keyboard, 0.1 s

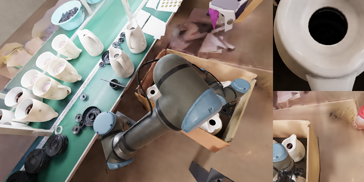R 459 330 68, 24 87 43, 84 3 -54, 88. L 323 932 189, -14 96 -24, -85 0 52, 27. Camera 764, -23 89 40, 97 25 0

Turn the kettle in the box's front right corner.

L> r8 x27
